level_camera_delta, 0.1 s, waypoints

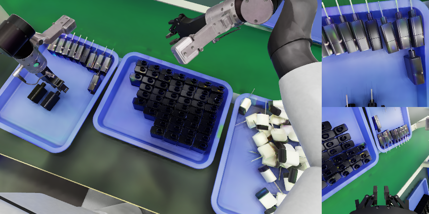R 35 536 398, -63 75 21, -54 -62 57, 13. L -332 698 332, 0 100 1, 87 1 -49, 16. Camera 763, 0 94 35, 100 0 0

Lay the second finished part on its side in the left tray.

R500500500500501499501 L505491502504500497499
